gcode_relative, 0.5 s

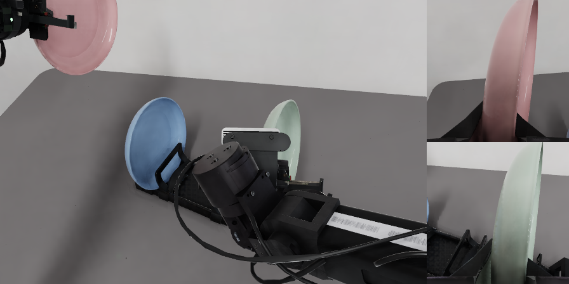R 324 -55 214, 90 -1 -44, 2 -100 7, 10. L 447 316 377, 91 4 -41, 0 -100 -8, 10. Camera -45 -35 632, 69 10 -71, 15 -99 0

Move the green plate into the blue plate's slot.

T1 G91 G1 X-0.2 Y-7.9 Z-20.2 A-0.3 B-3.5 C-0.2 S0.0
T2 G91 G1 X0.0 Y0.0 Z0.0 A0.0 B0.0 C0.0 S0.0
